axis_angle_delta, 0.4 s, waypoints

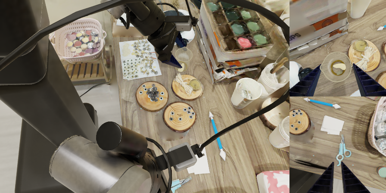R 256 -340 106, 41 11 -90, 26 -97 0, 18. L 399 36 54, 64 -30 -71, -43 -90 -1, 73. Camera 201 -418 682, 7 46 -88, 99 -15 0

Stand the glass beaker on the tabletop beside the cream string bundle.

right position: 0.0 0.0 0.0; gripper: 2.0
left position: -3.2 1.5 4.6; rotation: -0.48 -0.43 0.77 0.3; gripper: 7.9
